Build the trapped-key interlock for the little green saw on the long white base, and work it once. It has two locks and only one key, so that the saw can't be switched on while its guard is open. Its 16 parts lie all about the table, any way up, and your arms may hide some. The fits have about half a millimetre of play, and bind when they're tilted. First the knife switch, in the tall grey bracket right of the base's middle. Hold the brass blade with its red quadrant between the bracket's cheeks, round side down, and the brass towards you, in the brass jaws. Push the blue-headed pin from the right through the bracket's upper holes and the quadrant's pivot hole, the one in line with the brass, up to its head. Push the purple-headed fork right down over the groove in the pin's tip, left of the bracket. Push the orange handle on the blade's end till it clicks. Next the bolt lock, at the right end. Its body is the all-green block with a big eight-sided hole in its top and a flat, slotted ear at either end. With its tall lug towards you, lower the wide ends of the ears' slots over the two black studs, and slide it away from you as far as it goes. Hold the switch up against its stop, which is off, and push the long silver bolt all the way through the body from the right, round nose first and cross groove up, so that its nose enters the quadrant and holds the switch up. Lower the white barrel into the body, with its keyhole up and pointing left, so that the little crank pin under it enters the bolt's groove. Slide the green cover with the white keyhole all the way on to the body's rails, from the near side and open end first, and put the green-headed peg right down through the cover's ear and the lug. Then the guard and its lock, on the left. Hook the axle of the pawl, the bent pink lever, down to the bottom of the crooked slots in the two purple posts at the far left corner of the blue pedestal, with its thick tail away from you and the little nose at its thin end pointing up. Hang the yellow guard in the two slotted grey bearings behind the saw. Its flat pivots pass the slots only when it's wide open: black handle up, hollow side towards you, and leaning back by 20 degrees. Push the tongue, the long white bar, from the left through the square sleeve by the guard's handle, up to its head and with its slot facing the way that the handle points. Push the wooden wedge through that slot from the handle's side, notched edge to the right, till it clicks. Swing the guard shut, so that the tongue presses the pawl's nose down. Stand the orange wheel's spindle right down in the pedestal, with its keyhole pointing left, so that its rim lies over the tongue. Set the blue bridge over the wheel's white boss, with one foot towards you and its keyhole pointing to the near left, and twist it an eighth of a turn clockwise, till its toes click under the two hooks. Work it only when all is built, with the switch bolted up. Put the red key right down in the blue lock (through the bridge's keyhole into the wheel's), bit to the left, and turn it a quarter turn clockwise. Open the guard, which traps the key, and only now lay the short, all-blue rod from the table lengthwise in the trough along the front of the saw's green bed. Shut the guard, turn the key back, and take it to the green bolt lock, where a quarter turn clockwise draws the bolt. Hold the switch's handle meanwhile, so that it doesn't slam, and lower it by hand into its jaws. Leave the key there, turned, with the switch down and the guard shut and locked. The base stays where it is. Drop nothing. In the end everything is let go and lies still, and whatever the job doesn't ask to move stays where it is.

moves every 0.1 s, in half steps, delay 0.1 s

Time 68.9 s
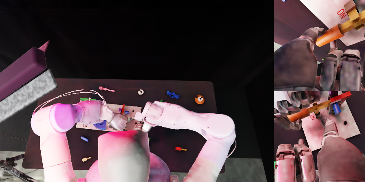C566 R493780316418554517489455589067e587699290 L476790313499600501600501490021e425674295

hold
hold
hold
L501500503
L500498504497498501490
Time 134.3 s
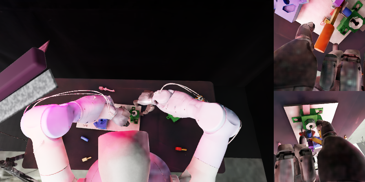C566 R511774339487599493564503424047e576671293 L478770325495592538595516475065e429655288

R604522492510508485512
R604522492510508485517
R604520492510508485513
R604520492510508485515
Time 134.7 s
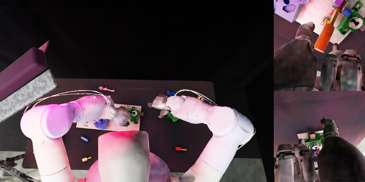C566 R534779337498600501560502420068e584668288 L478770325495592538595516475065e429655288

R602522491510508485510
R602522491511510483505
R605522490511510483500
R559512495506504492500
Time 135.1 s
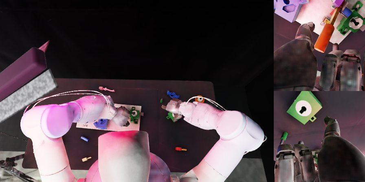C566 R557784335511599509555501417079e589667283 L478770325495592538595516475065e429655288

R512502499
hold
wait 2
R502528501
R503556504501500498500
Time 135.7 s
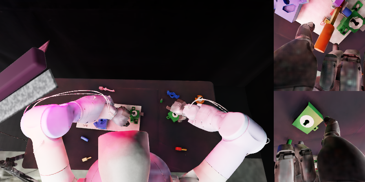C566 R561786335513599510554502416079e591668283 L478770325495592538595516475065e429655288

R504560502
R504554502
R500530500501500498492
R496504500501500498492
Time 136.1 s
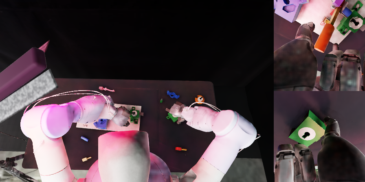C566 R562798336514598511554501416079e589676287 L478770325495592538595516475065e429655288

R494496499500500500490
R496500498500500500495
R498500499500500500460
R500500500500500500460
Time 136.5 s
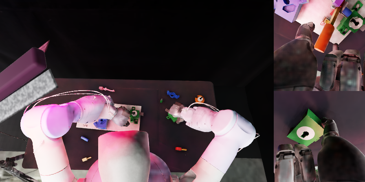C566 R561798335514598511554501416067e588676287 L478770325495592538595516475065e429655288

R500500500500500500460
R500500500500500500460
R500500500500500500460
hold
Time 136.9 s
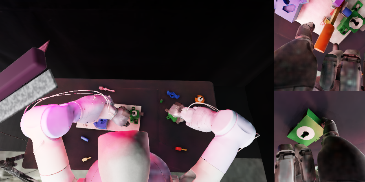C566 R561798335514598511554501416065e588675287 L478770325495592538595516475065e429655288

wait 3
R494474499500498500490 L526484532501476498500
R489450499500496500490 L550468563501450494500
R472438494500488500490 L551468566494440490500
R454434489500482500490 L546476558487438486500e493526512
R441436487500476500490 L537486546480440487500e485534515
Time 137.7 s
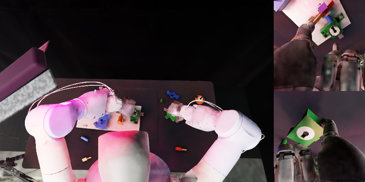C566 R556787334513598512560501420065e588668285 L487764337487594531599510510065e431656289

R436440484497474501490 L526494536475442487500
R430446483497472501490 L516502529472444490500
R427450484500470500490 L509510525467444489500
R422464481500468500490 L502518517464446488500
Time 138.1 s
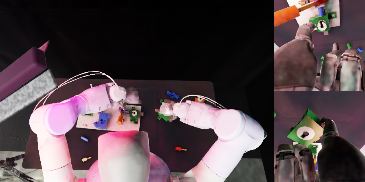C566 R542775331510599513575501434065e584659283 L492763344488599506586508551065e429664292

R417474481500468500490 L494522511461450488500
R415490480498466499490 L487524507456452488500
R414502479497466501490 L485526503454454489500
R415518478499466502490 L480528496452456488500
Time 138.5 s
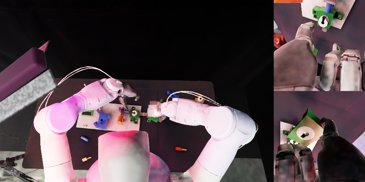C566 R524770327507599514589501454065e575656286 L490768347500596473563521575065e427674295

R418530479500466500490 L478528491451458485500
R422542481498468499490 L476524490450462483500
R426550481497470501490 L476520490449464482500
R431558481499472502490 L473512490449464477500e470568493
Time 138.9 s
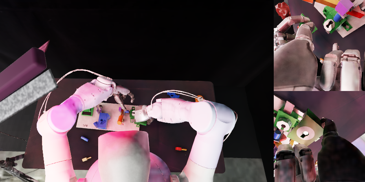C566 R507778323503599515597501477065e564662294 L486773345523579443542544579066e423685296

R435562482499474502490 L472506492450466474500e465570488
R463536489498486499490 L481504497472480485500
R488508496 L496502498493496496500
R499500502e511506501
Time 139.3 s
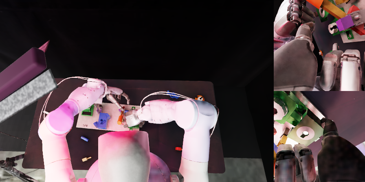C566 R497787320501599514600501491065e555671299 L482775344544558431535560572066e419696295

Re512506499
hold
hold
hold
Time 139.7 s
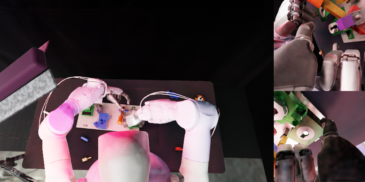C566 R497787320501599514600500491065e556671299 L482774344544557431535560572066e419696295

hold
R501502512506500501490
R501504523512500499490
R501504514507500499490
hold
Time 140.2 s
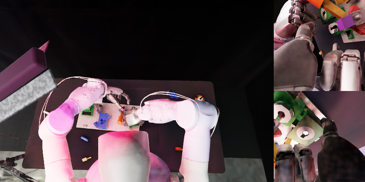C566 R497787323501598519600501491065e555671299 L482774344544557431535560572066e419696295

hold
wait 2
R501500503
R502500505
R501500507
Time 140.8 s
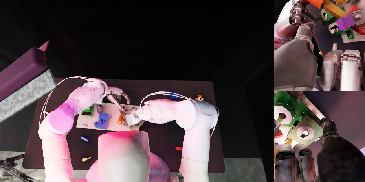C566 R498787323501598519600501491065e555672299 L482774344544557431535560572066e419696295

R499498506
R499498506
R501500507e512510502
R501500507e513510500
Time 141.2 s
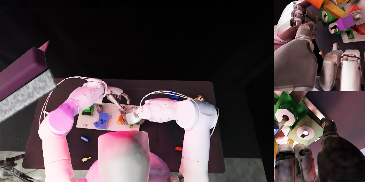C566 R498787325501598519600501491065e555672299 L482774344544557431535560572066e419696295

R501500507
R500500504
R500500504
R502500505
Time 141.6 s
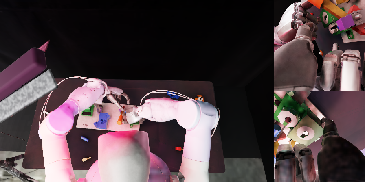C566 R498787326501598519600501491065e557673299 L482774344544557431535560572066e419696295

R501500507
R501500507
R501500507
R500500504
